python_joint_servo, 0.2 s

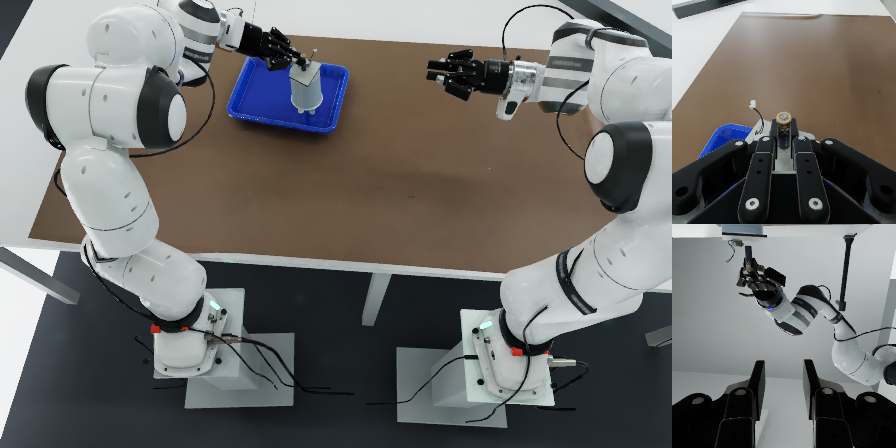R joints 6 -3 -9 -135 93 92 46, 495 -154 309, 9 100 0, -100 9 -1, 30. L joints -26 9 19 -115 -74 112 120, 597 167 221, 10 -87 -48, -99 -11 -1, 14. Camera -293 27 1073, 44 2 -90, 6 -100 1
right.servo_j([0.110, -0.048, -0.150, -2.359, 1.619, 1.605, 0.805])
right.gripper.move(0.030)
left.servo_j([-0.461, 0.163, 0.335, -2.011, -1.284, 1.950, 2.086])
left.gripper.move(0.014)

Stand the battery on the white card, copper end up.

left.servo_j([-0.462, 0.154, 0.336, -2.024, -1.282, 1.951, 2.083])
left.gripper.move(0.000)
